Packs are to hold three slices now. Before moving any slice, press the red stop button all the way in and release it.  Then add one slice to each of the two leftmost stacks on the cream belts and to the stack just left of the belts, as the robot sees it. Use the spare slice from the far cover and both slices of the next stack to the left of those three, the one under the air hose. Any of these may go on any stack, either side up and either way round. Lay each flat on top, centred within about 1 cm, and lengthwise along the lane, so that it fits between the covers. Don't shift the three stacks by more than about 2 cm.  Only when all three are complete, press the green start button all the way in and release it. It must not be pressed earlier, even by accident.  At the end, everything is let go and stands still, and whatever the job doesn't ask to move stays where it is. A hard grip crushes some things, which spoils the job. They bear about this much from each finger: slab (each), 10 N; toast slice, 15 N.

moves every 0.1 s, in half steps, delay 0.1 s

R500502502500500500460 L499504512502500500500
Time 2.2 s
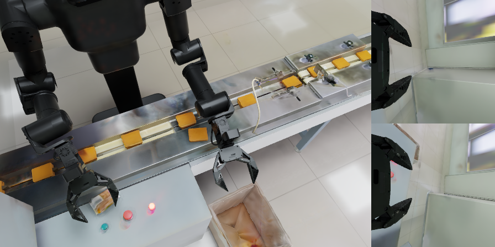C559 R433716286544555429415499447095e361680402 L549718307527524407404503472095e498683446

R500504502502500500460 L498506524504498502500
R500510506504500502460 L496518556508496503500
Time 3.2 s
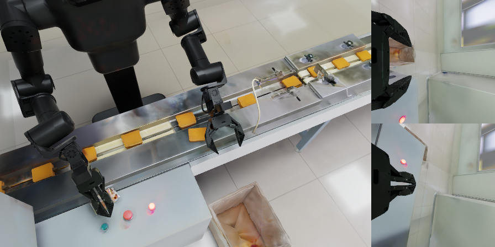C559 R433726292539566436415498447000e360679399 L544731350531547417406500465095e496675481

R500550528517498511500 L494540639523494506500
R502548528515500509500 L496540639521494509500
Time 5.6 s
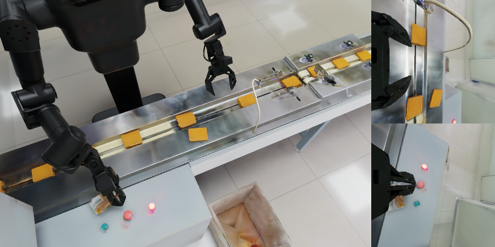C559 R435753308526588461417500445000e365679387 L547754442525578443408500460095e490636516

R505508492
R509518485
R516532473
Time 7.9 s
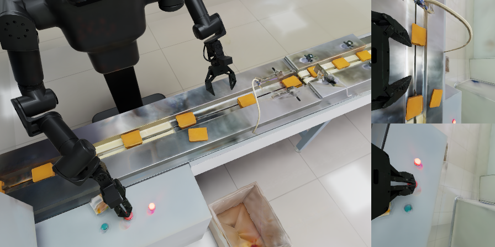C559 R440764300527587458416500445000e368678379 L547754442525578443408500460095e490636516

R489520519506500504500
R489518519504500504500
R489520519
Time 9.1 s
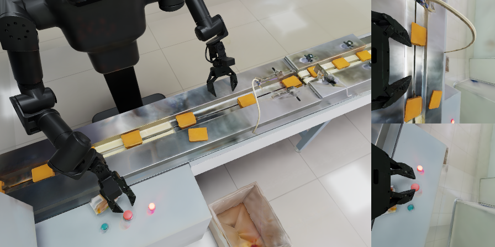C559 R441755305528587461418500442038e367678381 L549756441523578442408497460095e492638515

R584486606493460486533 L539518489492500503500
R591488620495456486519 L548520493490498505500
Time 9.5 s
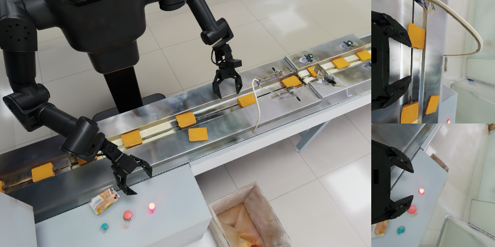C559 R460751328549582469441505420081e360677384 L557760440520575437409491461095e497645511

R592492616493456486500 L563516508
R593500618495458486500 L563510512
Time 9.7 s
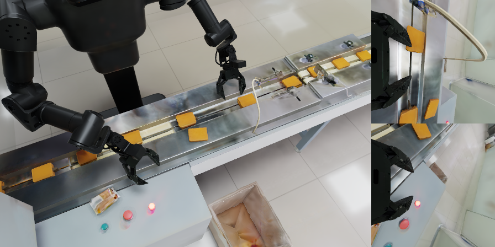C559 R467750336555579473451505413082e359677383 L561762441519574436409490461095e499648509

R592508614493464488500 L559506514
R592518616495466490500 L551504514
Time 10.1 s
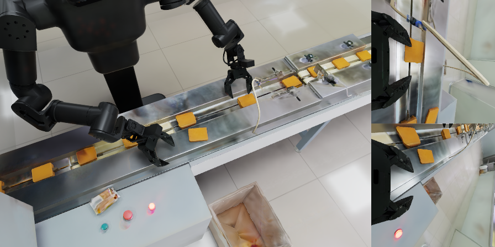C559 R486752360567573487477504403082e364678382 L571764444519574436409490461095e505651505

R596522615495466488500 L537502509
R587518602495470490500 L528500506
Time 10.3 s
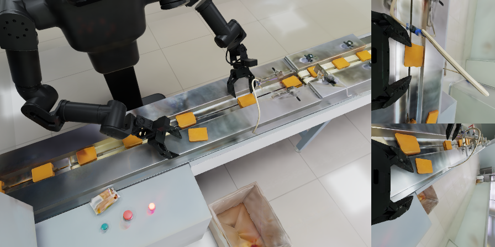C559 R498755374573569496492502400082e372679383 L576765445519574436409490460095e507652504

R577516591497474492500 L524500504
R555510562498482494500 L516500503
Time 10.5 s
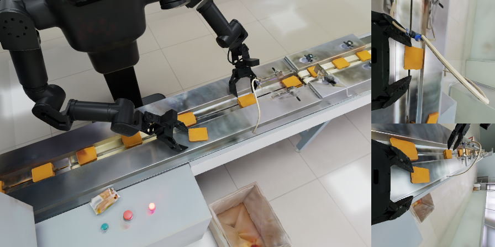C559 R504757382574567501500501400082e377680383 L577765446520574436409490460095e508653503

R535504540498488496500 L512498501
R517500517500494498500 L506498500
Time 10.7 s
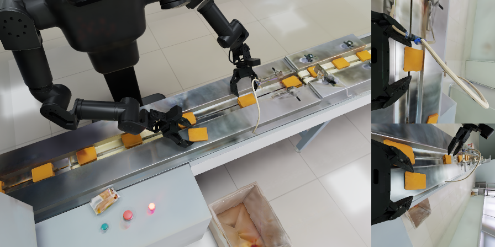C559 R511759390576565506508500400082e383680384 L579765446520574436409490460095e509653502

R508498505 L506498500
R504498502 L504498500
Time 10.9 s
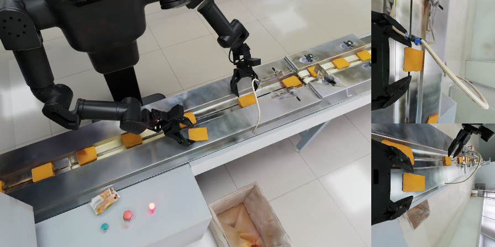C559 R512759391576565507510500400082e385680384 L579765446520574436409490460095e509653502

R502496504 L504498498
R504496504 L504498498
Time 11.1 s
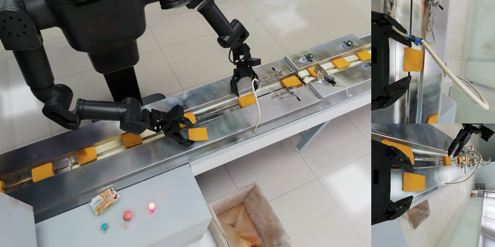C559 R512759391576565507510500400082e385680384 L579765447520574436409490460095e509653502

R504496504 L504498498
R502498504
R500498502
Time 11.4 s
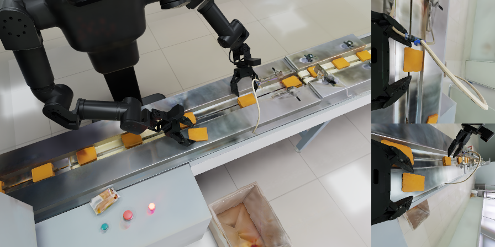C559 R512759391576565507510500400082e385680384 L580765446520574436409490460095e509653502

hold
R502502502 L502504498498502502500
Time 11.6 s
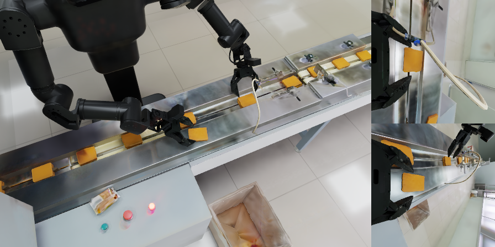C559 R512758391576565508510500400082e385680384 L580765446520574436409490460095e509653502

R504506504 L504510496
R502504504 L504510496
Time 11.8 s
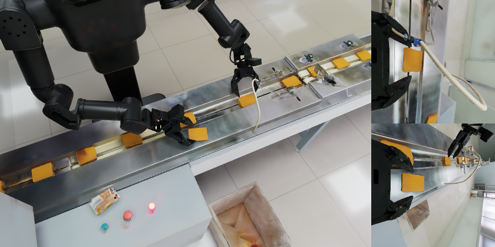C559 R512759391576565508510500400082e385680384 L580765446519574435409489461095e510654501

R504504504 L500510494
R504506504 L502512494
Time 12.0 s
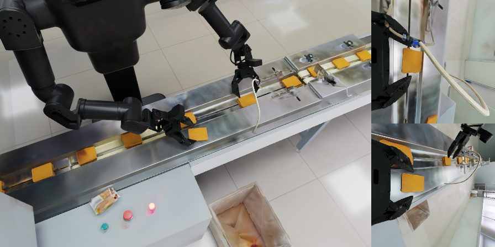C559 R513759391576565508510500400082e386680384 L581766445519574435409489461095e510655500

R504506504 L500512494500502500500
R504506504e507496487 L499512492
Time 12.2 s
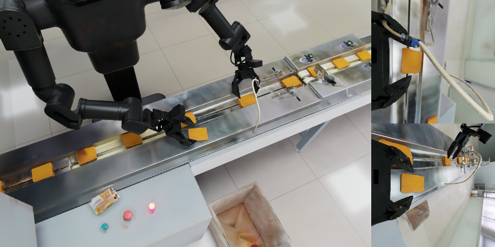C559 R513760392576565508510500400082e386680385 L581767445519574435409489461095e511656499

R504506504e509496487 L499514492
R504506498 L499512492
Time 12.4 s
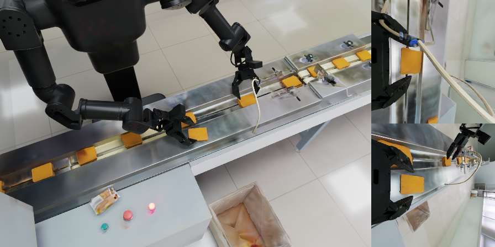C559 R513760393576564508510501400082e387680384 L581768444519574435409489461095e511657498

R506506500 L497508492
R508506501 L493508492
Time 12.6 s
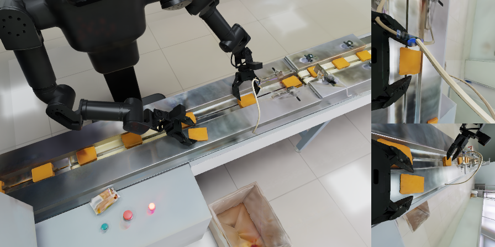C559 R514761393576565508510500401082e388680383 L582769443519573435408489461095e512658497

R508504499 L492508497504502496500
R508506497 L490508499505502492500
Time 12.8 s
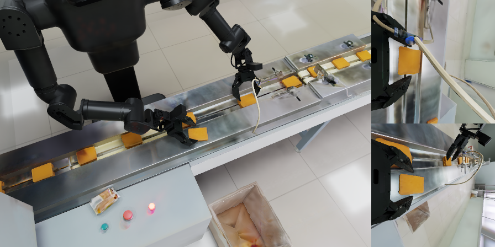C559 R515761393576565508510501400082e389680384 L582769443520574435408490461095e512658497

R508506497 L488508499505500490500
R506504500e511496487 L488510501507500487500
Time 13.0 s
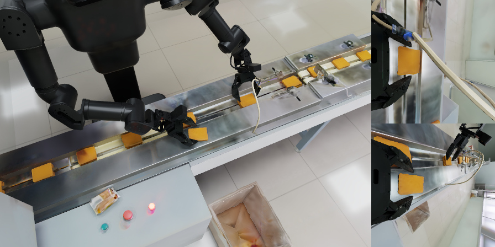C559 R515762393576565508510500400082e390680384 L582769442523574437408495461095e511658497

R504502500498500498485e507496485 L488508499503502492492
R502502496498500500485 L490504499500502498492
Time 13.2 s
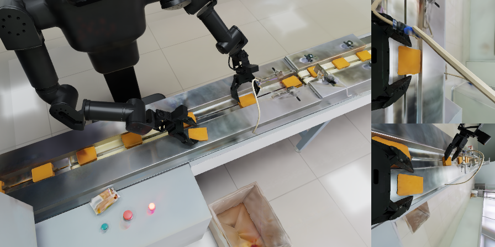C559 R516762393576564508510501400081e390680383 L582770442526574438408500461095e509658498

R498504496500500502487 L494504502500500500493
R498502496498500500494 L494504502
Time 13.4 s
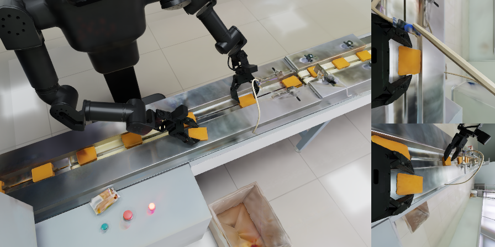C559 R516762393576564508510500400070e391679382 L581770442526574438408501462091e509658498

L494506502
L494504502
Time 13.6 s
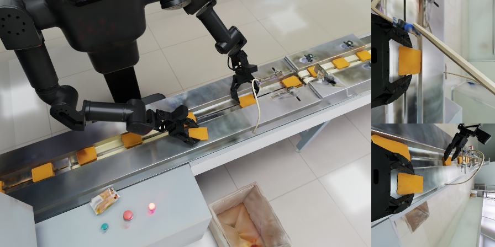C559 R516762393576564508510500400068e391679382 L581770442526574438408501462090e509658498

L494504502
L496504502
L496502502
L496502502
L496502502
hold
R496488498 L498498502
R494476496 L498494502
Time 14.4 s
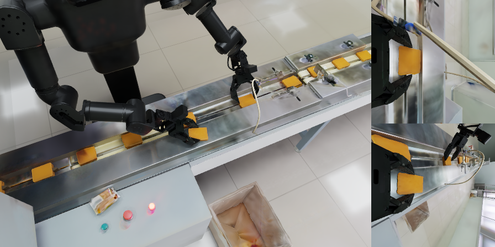C559 R516762393576564507510500400068e391679382 L581770442526574438408501462090e509658498

R477470490500500502500 L496488504
R461470481500498502500 L498484504
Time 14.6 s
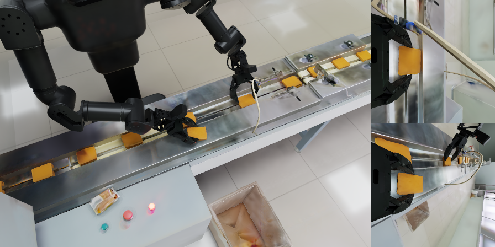C559 R515761393576565507510500401068e389679381 L580770442526574438407500462090e508657499

R425480467498496506500 L494484498
R399492457497492510500 L489486489
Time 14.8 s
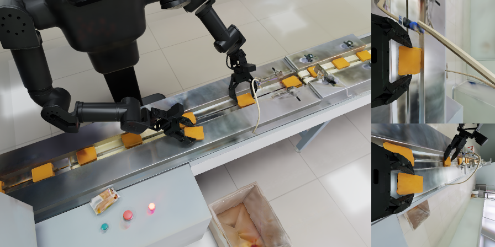C559 R509757391575566508511500401068e383679378 L578769443525575439407500462090e507656500

R380496450497492512500 L475488484
R372496447495492514500 L467490480498498500500
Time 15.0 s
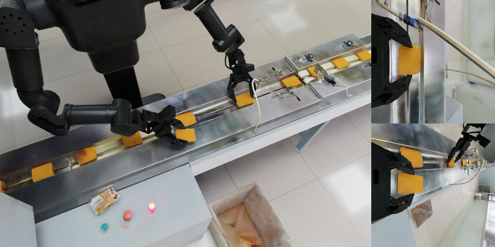C559 R501757388572568510513499401068e376677375 L577769443525575439408500462090e506655501

R370496447495492514500 L450490477
R372494445495490512500 L442490474
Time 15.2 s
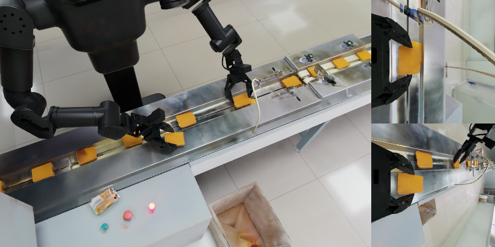C559 R485757382568573511517499401068e364673369 L572768441526575439408500461090e503654504

R370496447495490514500 L432488471500498498500
R368496447495492514500 L428486469
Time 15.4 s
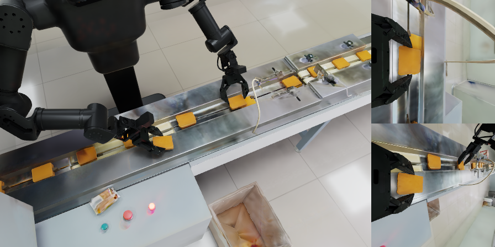C559 R475756378565575512520499402068e357669366 L567768439526575439408500461090e501653505

R370496449497492514500 L423484467
R368496449497490514500 L426484469
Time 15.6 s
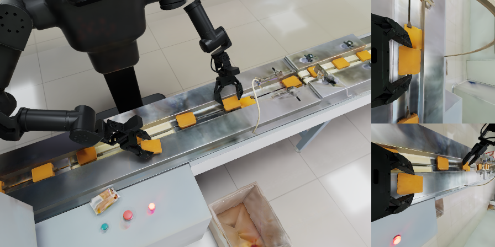C559 R462756373560579513523498403068e349663363 L559767436527575440408501460090e496651507

R370494447495490514500 L426484469498498500500
R368496447495492514500e430432501 L425484467
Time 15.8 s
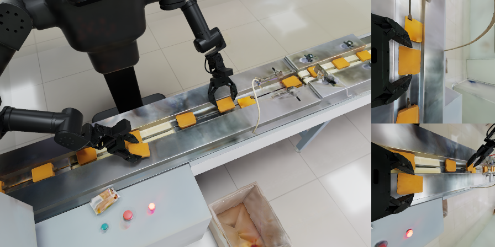C559 R445756367555582515528499404068e339654361 L549766433527575440409501460090e491650509

R368496449495492514500e436432507 L426484469
R366498451495492514500 L430484469
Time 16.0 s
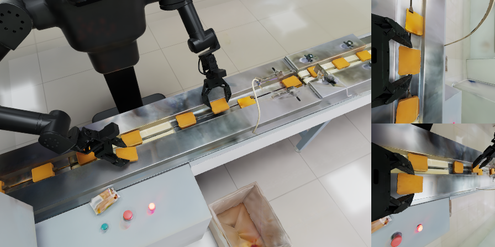C559 R432755362550585515531498405068e332647361 L541765430528575440409501459090e487648510

R368496449495492514500 L438488474498498500500
R366498447495492516500 L448488476e501486508
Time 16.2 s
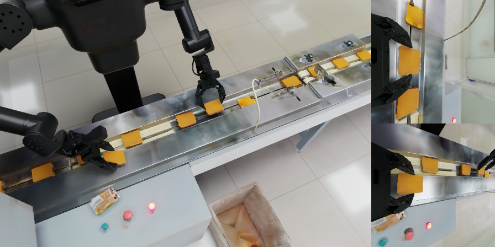C559 R422755359547587515534498406068e328642361 L535764428528575440409501459090e485648511

R382500454497494514500 L461490481e515486507
R401500461497494512500 L467490480
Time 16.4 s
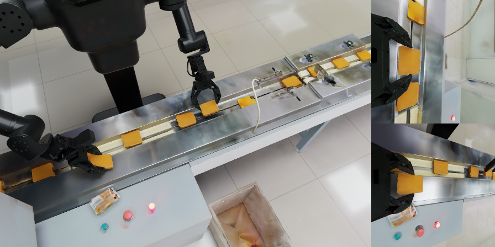C559 R406755353541590516537499407068e323634362 L529764426528575440409500458090e484646512

R434500475499496508500 L481490485
R459498483 L491492489
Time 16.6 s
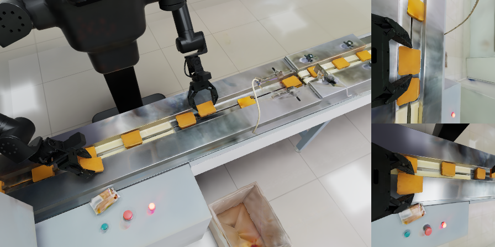C559 R399755350538591516539500408068e321630362 L526763425528575440409500458090e484646512

R483498493 L500494494e514496503
R492500497 L504494496e516496503
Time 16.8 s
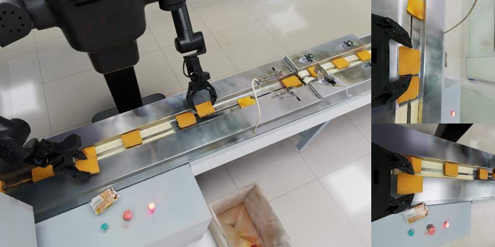C559 R394754348536592515539500408068e320628363 L524763424528575440409500458090e484645512

L506494496
L506496496
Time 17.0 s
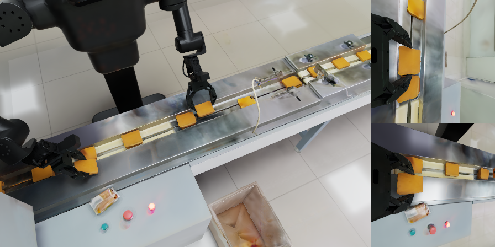C559 R394754348536592515539500408068e320628363 L524763424528575440409500458090e485645512

L508496495
L510494495
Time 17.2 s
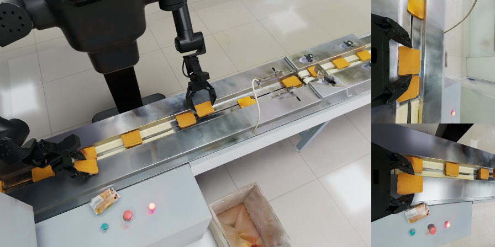C559 R394754348536592515539500408068e320628363 L523763424527575440409500458090e485645512

L508496497
L506498498
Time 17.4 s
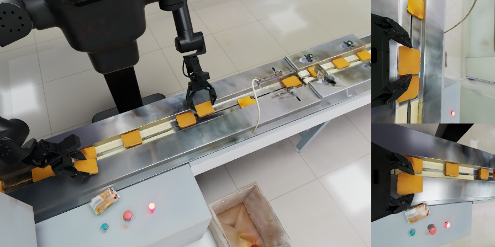C559 R394754348536592516539500408068e320628363 L524762424528575440409500458090e486645512

L504498498
hold
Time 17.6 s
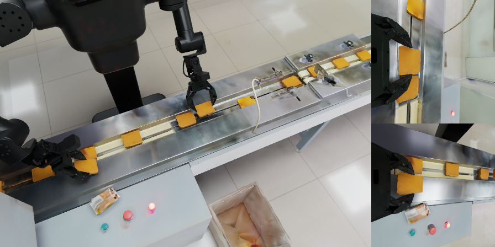C559 R394754348536592516539500408068e320628363 L524762424528575439409500458090e486645512

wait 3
R495502512 L492500495
R490502527 L485500491
R476504562 L461502481
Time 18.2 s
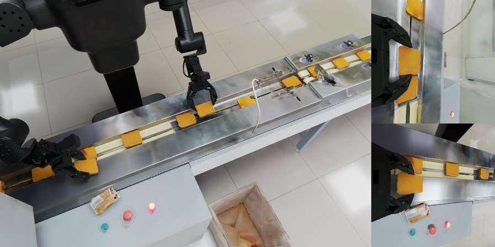C559 R394754348536592515539500408068e320628363 L525762424528574440409501458090e486645512

R468508588 L444506474
R463510595 L423506463e493512492
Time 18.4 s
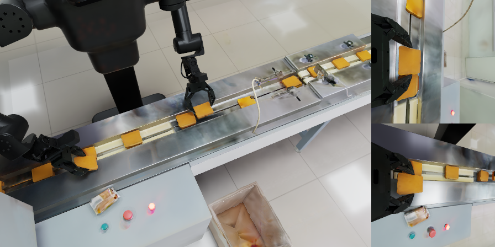C559 R392755355537592514539499408068e319626364 L521762422529574440409501458090e484646512

R466510585 L415506458e497516490
R478518552 L417504460
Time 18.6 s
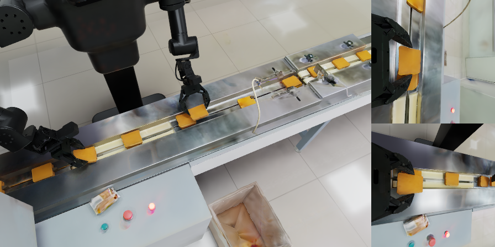C559 R388756363537592515539499408068e317625366 L514763418529574440410501457090e483647511

R488528529 L431504467
R497530508 L454510479498502502500
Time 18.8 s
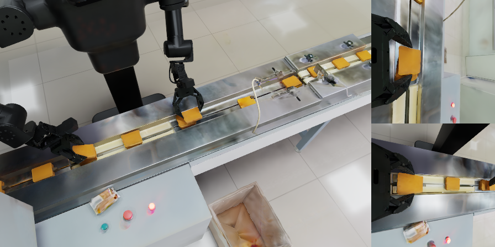C559 R386758368536592515539500408068e317625367 L506763415529574440409501458090e482649510

R498528506 L471514486e513514491
R496524502 L486518495e524514492
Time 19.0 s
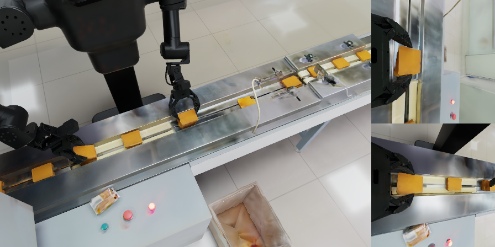C559 R386760368536592516539500408068e317626367 L503764413528574439409500458090e481650509

R494522500 L490518497
R496514502498500500528 L494512500502502500505
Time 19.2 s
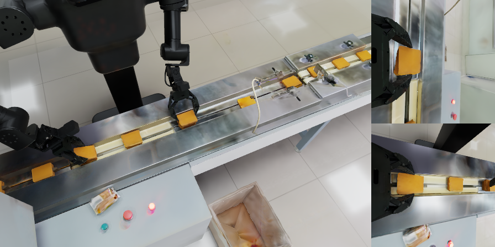C559 R385763368536592516539500408068e318628367 L502766412528574439409500459090e484652508

R498506502498500500528 L496506500502502500505
R500502504500500500522 L496502500
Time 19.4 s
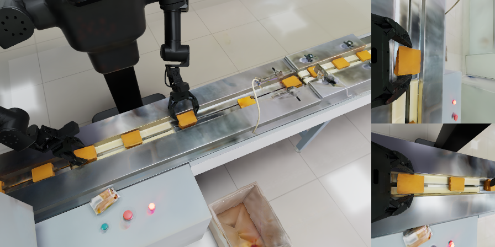C559 R385764368536592515539499408079e318629367 L502767412528574439409500459091e484652508

R500502504500500500509 L496502500
R500502504 L494502500
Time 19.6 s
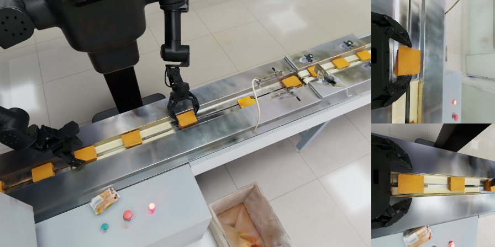C559 R385764368536592515539499408094e318629367 L502767412528574439409501459094e484652508

L494502500
L496502502e510500499
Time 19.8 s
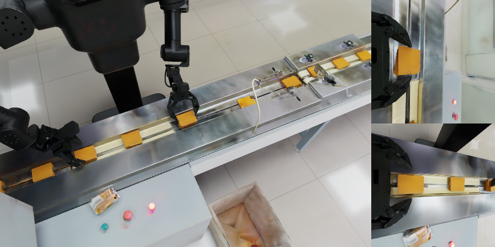C559 R385764368536592515539499408095e318629367 L502767412528574439409501459094e484652508

Le510500499
hold
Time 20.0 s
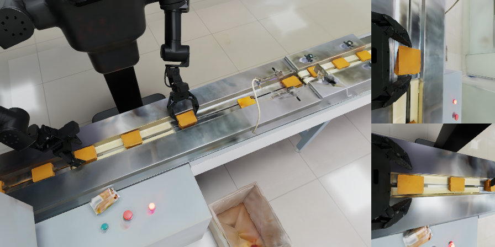C559 R385764368536592515539499408095e318629367 L501767412528574439409501459094e485652508

hold
hold
